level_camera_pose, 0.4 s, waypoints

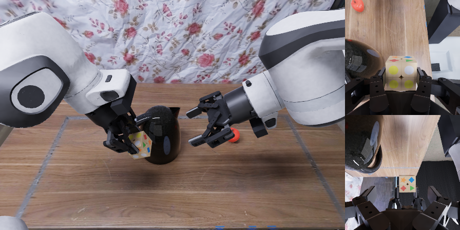R 54 386 330, -80 60 -2, 1 -1 -100, 85. L -90 419 314, 42 91 0, -4 1 -100, 46. Camera 688, 1 72 70, 100 -2 0
R513597332420560498501499400085 L478605329542591500496501400046

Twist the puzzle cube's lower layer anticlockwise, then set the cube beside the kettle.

R509598332416554499501499400085 L484600331547588500499501400006
